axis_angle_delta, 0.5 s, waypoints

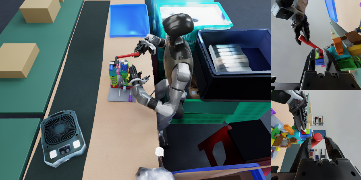R 219 -72 251, 59 80 1, 1 -2 100, 34. L 241 -22 192, 19 -96 19, 51 -6 -86, 18. Camera 260 737 948, -3 -61 -79, -100 5 0

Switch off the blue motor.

right position: -0.6 -1.1 -0.6; rotation: -0.09 0.04 -0.99 0.8; gripper: 3.4
left position: -0.6 2.7 -0.6; rotation: 0.93 0.32 -0.17 0.8; gripper: 5.8
